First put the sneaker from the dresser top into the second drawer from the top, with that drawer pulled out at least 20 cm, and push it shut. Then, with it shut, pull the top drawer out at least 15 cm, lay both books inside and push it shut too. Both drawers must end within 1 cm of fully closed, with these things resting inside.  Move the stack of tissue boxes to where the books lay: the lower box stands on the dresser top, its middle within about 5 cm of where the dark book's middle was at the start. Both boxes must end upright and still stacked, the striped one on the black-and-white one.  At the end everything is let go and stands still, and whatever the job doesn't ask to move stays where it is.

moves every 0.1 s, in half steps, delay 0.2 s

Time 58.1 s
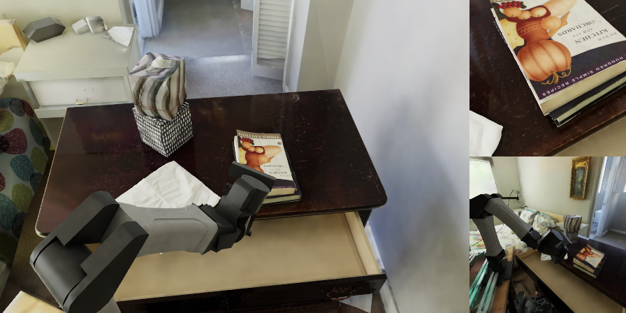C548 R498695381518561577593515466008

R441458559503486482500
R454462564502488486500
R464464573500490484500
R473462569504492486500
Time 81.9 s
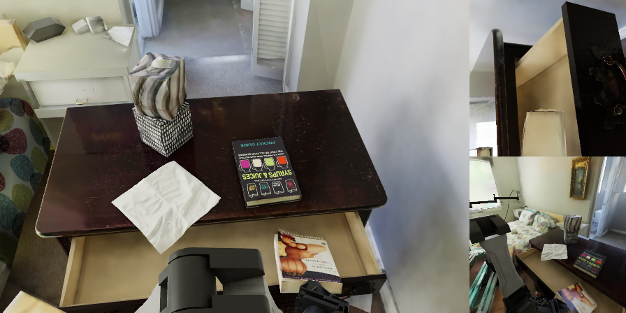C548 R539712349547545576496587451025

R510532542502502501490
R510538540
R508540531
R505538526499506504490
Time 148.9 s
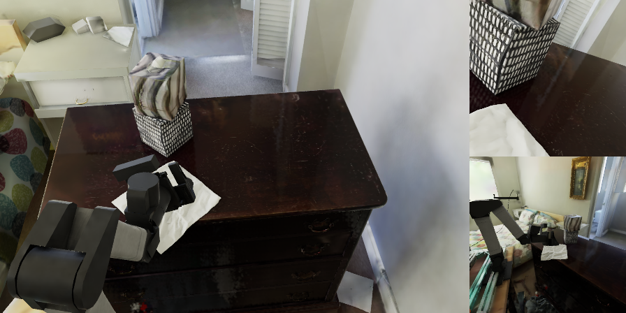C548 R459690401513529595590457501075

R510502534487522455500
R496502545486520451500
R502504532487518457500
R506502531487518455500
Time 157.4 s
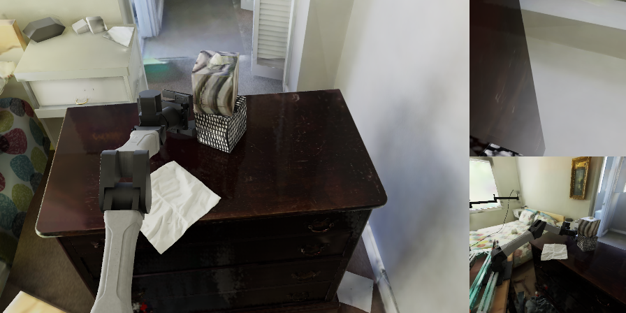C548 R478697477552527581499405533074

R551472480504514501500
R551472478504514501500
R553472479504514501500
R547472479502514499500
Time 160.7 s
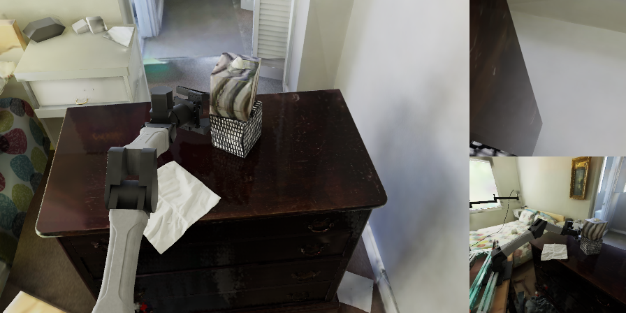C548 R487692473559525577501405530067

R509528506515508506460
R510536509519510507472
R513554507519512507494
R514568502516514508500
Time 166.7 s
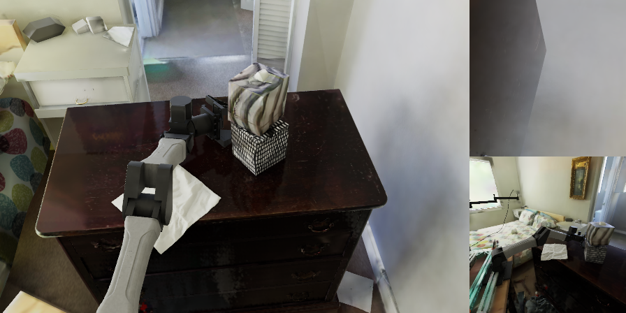C548 R507696462583513553500403524075

R518468494494492498500
R522482489494492498500
R529490485496498499500
R538488481500502500500
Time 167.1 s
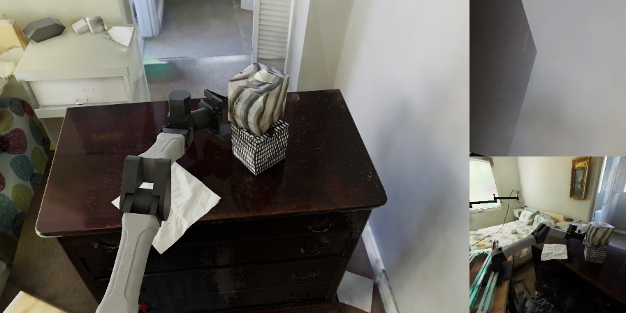C548 R507691462582514555499404527075

R544484474502508501500
R550486468502514501500
R553484462502518501500
R555486457502522501500
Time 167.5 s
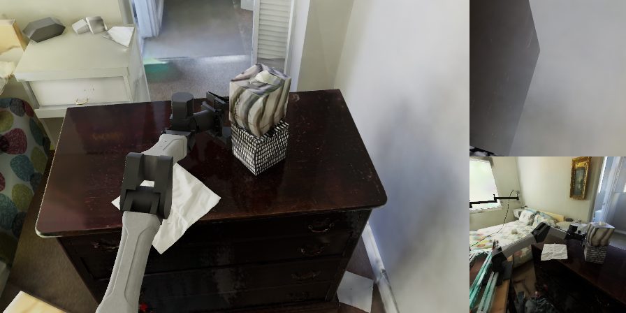C548 R509692460583515554499404527075

R557486449502524501500
R559486441500526500500
R556488436500524500500
R553488433500522500500
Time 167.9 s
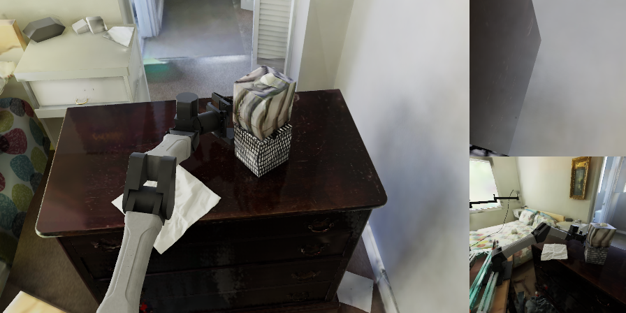C548 R513692457585514550500404527074

R548486434502518501500
R545486440502514499500
R538486452504512499500
R532486465504512499500
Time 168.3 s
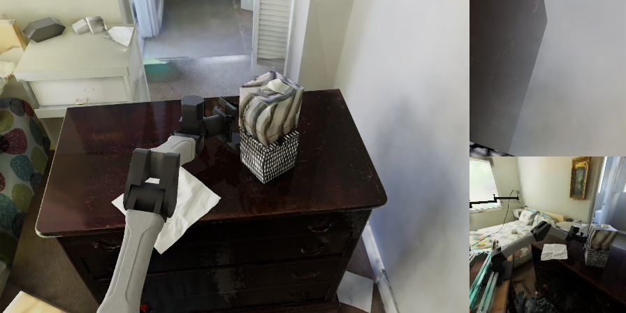C548 R517692451587515546502404528074

R517478492502510499500
R505472514502510501500
R490458528502510501500
R474474536498506501500
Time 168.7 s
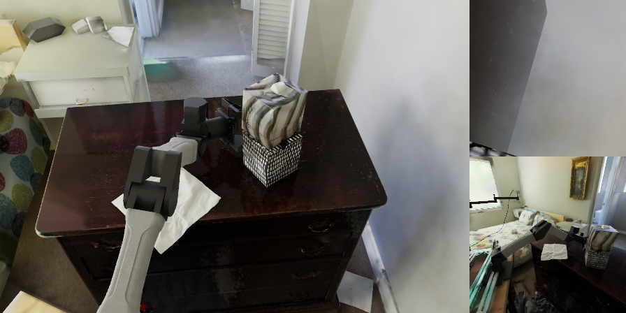C548 R519684452589511545501403523074

R452508518484504504500
R428534506473502507500
R416552488469502508500
R415538475476502506500
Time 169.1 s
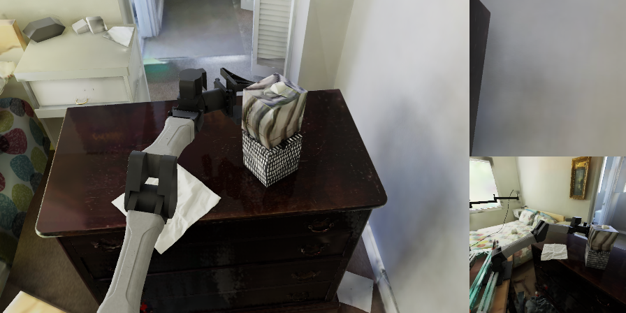C548 R512673457589508544500402518074

R427514464482504504500
R457480468495506503500
R471456470504508501500
R475454471506508502500
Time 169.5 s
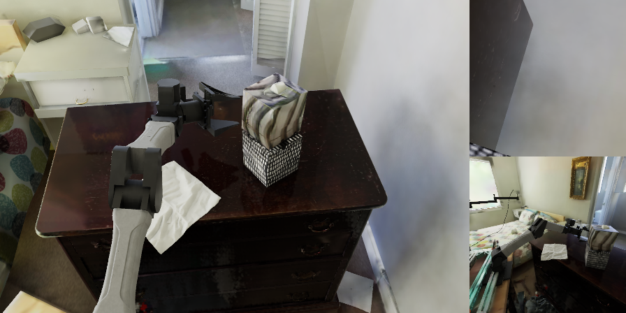C548 R499680455588515545502404529074

R473468468502506501500
R472482472
R471492478
R476492483
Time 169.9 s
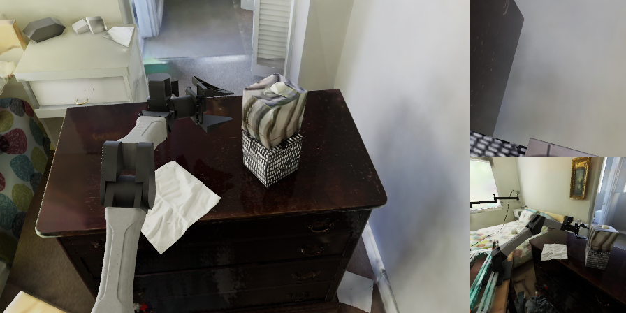C548 R496675452589514543502404528074

R480486482
R484480481
R485476479504504501500
R484476481506504502500
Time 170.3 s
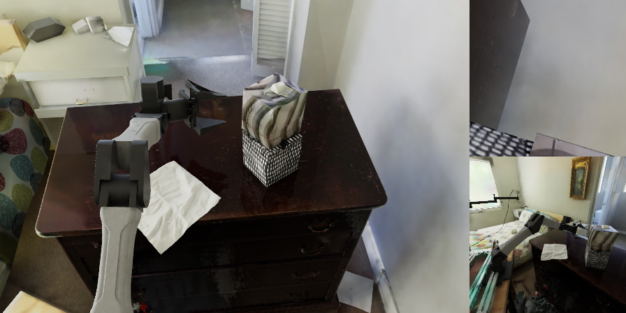C548 R492676451589515543502404529074

R488480484
R493486486
R497490487
R500492485
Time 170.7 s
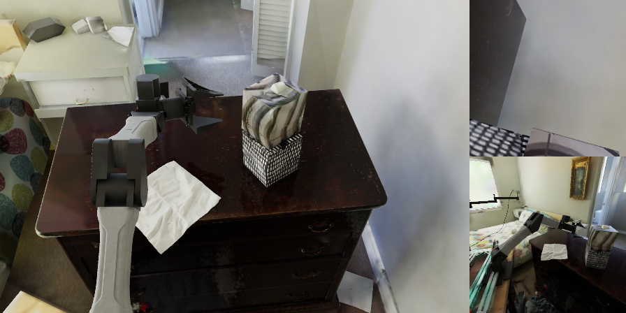C548 R491674450589514543502404527074

R500490485
R499490487
R501488490
R500490494
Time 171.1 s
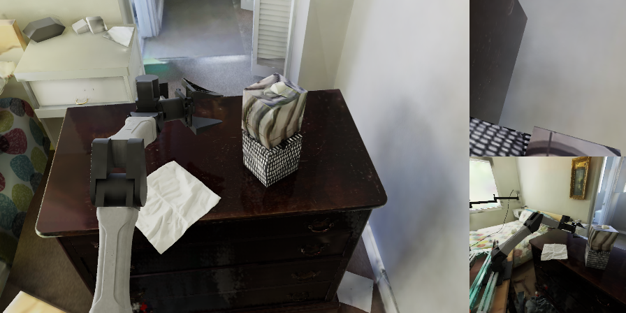C548 R491674449590514542503404527074

R499496496
hold
R500510500
R500508500
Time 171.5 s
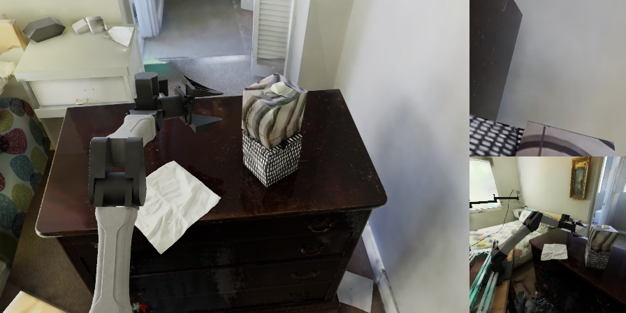C548 R491672449590514542503403525074

R499506502
R499506502
R499506502
R499506502
R499506502
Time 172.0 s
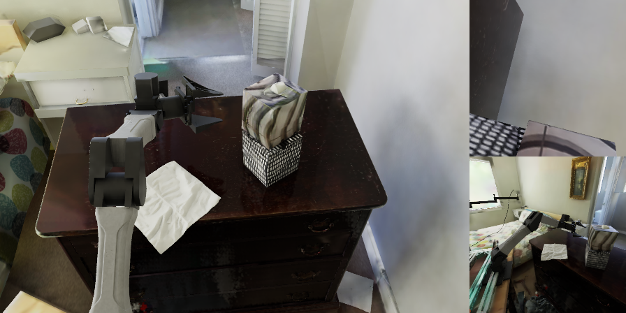C548 R491672448590514542503403526074

R499504502
R499504502
R499504502
R499504502
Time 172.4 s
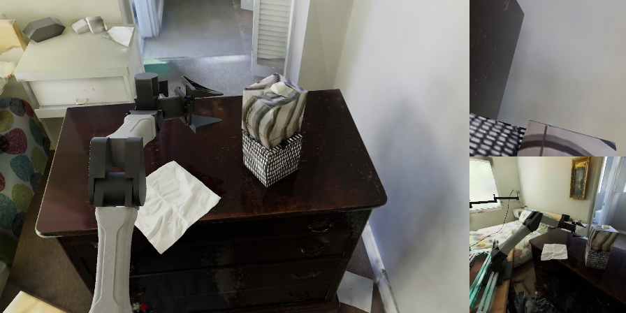C548 R491672448590514542503404526074

hold
R499504502
hold
hold
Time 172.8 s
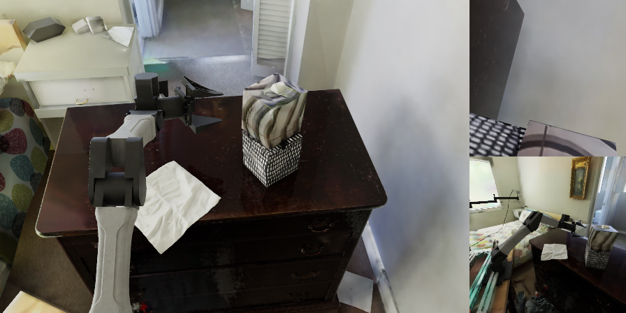C548 R491672448590514542503404526074

hold
hold
hold
hold
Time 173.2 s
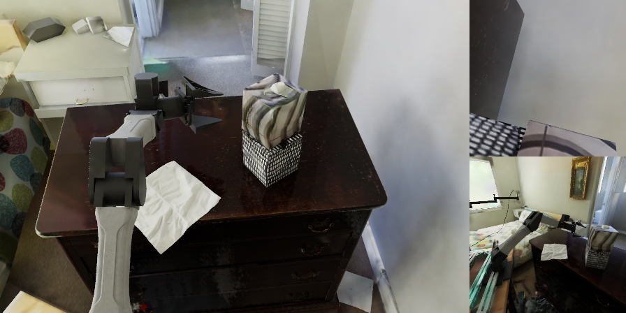C548 R491672448590514542503404526074

done
